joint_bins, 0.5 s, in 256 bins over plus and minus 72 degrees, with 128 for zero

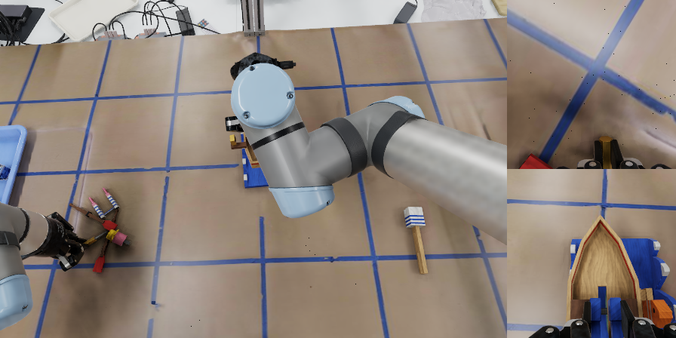R joints 115 -67 104 -152 -100 19, 585 -7 138, 44 3 -90, 6 -100 0, 29. L joints -60 -91 -146 -29 89 -91, 358 419 14, 6 2 -100, 86 51 6, 12. Camera 226 -16 698, 41 4 -91, -2 -100 -5

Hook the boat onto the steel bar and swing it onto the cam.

128 128 128 128 128 128 0 122 134 136 114 128 121 0
